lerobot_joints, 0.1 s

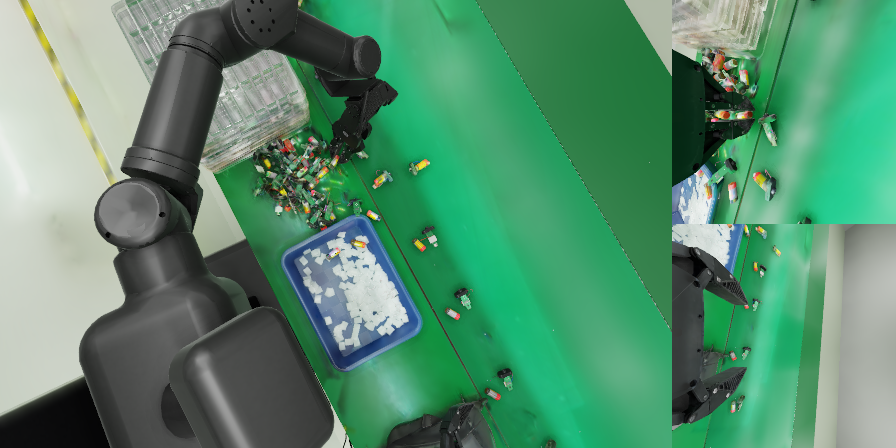R joints 25 -12 -32 -156 -2 72 43, 371 -332 234, 78 22 -59, 27 -96 0, 108. L joints 95 126 53 -75 169 47 47, 313 330 20, -31 -14 -94, 43 -90 0, 16. Camera 207 89 1047, 3 7 -100, 93 -38 0
{"right_j1.pos": 25.0, "right_j2.pos": -12.0, "right_j3.pos": -31.7, "right_j4.pos": -155.6, "right_j5.pos": -2.4, "right_j6.pos": 72.2, "right_j7.pos": 43.0, "right_grip.pos": 100, "left_j1.pos": 94.7, "left_j2.pos": 125.6, "left_j3.pos": 53.4, "left_j4.pos": -75.3, "left_j5.pos": 168.7, "left_j6.pos": 46.5, "left_j7.pos": 47.4, "left_grip.pos": 15}

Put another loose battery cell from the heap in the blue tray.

{"right_j1.pos": 25.0, "right_j2.pos": -12.0, "right_j3.pos": -31.7, "right_j4.pos": -155.6, "right_j5.pos": -2.4, "right_j6.pos": 72.2, "right_j7.pos": 43.0, "right_grip.pos": 100, "left_j1.pos": 94.5, "left_j2.pos": 126.3, "left_j3.pos": 56.1, "left_j4.pos": -73.3, "left_j5.pos": 171.1, "left_j6.pos": 48.6, "left_j7.pos": 51.2, "left_grip.pos": 0}
